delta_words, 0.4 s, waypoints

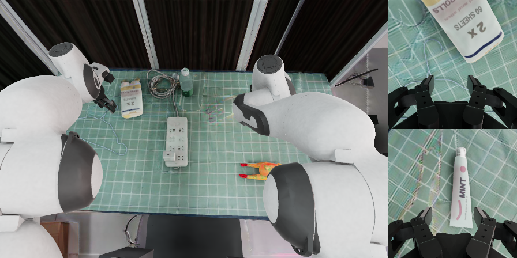R 275 789 468, 21 96 17, 51 4 -86, 65. L -383 781 454, 1 100 -1, 89 -1 -46, 52. Camera 884, -1 91 41, 100 2 0

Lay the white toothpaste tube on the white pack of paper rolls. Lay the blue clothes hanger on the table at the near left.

R right 41 up 1 near 1 tipaway 2 ccw 1 tipright 8 L left 32 down 15 away 31 ccw 9 tipleft 1 open 1
